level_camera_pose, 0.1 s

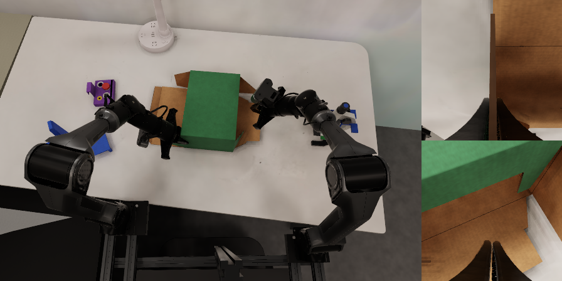R 151 790 405, -51 78 36, 56 -1 83, 0. L -86 806 292, 57 82 -6, 10 0 99, 3. Camera 878, 0 94 34, 100 0 0
R538698351449578536556499583000 L478701323557582494510500599003

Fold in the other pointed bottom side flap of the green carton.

R540696360448579533556501583000 L478701323557582494510500599000
